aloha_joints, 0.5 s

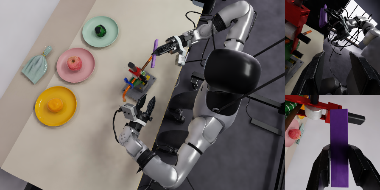R joints -79 -104 90 -46 -22 9 -27, 269 -79 241, 66 75 -2, -25 24 94, 25. L joints -46 88 -45 -7 -99 20 -72, 219 91 221, -4 -100 3, -82 5 57, 38. Camera 153 304 972, 12 -27 -96, -91 -40 0
[-0.796, 1.530, -0.787, -0.119, -1.728, 0.354, -1.248, 0.47, -1.383, -1.824, 1.579, -0.801, -0.392, 0.164, -0.477, 0.31]

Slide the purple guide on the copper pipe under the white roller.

[-0.767, 1.523, -0.747, -0.123, -1.720, 0.370, -1.241, 0.47, -1.523, -1.944, 1.469, -0.761, 0.072, -0.056, -0.030, 0.00]
